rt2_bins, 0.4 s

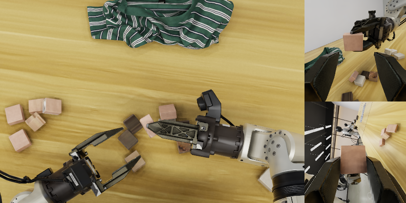R 257 4 168, 4 100 0, 25 -1 -97, 31. L 222 44 159, 65 -75 11, -72 -65 -23, 48. Camera 93 -19 774, 32 5 -95, 16 -99 0

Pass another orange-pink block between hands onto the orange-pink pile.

0 128 128 128 128 128 128 255 144 116 131 129 133 123 100
